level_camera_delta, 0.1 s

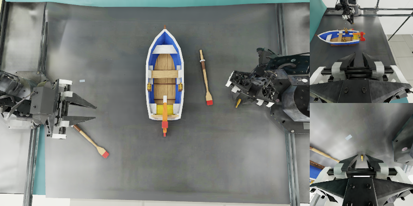R 269 803 159, -11 98 -18, 88 0 -48, 25. L -196 639 90, 85 53 -4, -5 0 -100, 22. Camera 816, -3 98 18, 100 3 0

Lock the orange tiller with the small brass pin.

R500500500500500500497 L500500500500500500501
